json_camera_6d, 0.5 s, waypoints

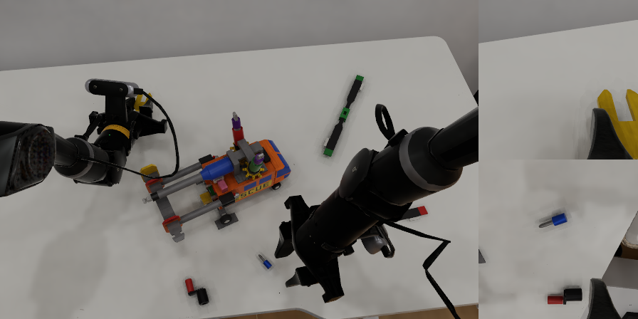R 74 155 619, -34 57 75, 30 82 -49, 38. L -198 -110 856, 13 -56 82, 99 12 -8, 30. Camera 718, 0 -51 -86
{"right": {"position": [0.074, 0.155, 0.619], "rotation": [0.891, -0.062, 0.449, 0.303, 0.818, -0.489], "gripper": 0.038}, "left": {"position": [-0.198, -0.110, 0.856], "rotation": [0.055, -0.821, -0.568, 0.990, 0.119, -0.077], "gripper": 0.030}}

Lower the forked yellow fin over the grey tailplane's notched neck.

{"right": {"position": [0.074, 0.155, 0.619], "rotation": [0.892, -0.062, 0.448, 0.303, 0.817, -0.490], "gripper": 0.038}, "left": {"position": [-0.197, -0.113, 0.852], "rotation": [0.054, -0.826, -0.561, 0.990, 0.119, -0.080], "gripper": 0.019}}
